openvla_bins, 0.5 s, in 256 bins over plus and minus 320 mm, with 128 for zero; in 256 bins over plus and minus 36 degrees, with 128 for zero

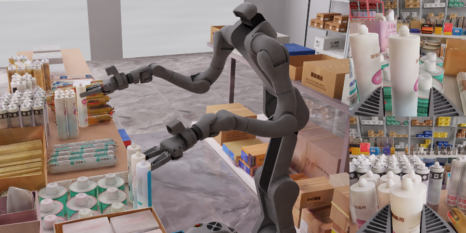R -473 -118 2145, -94 32 -13, -24 -34 91, 46. L -120 178 1527, -78 43 -45, -59 -27 76, 69. Base. Camera 825, 0 -94 -34

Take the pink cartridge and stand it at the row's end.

132 122 125 128 128 128 72 135 120 132 128 128 128 150 128 128 128
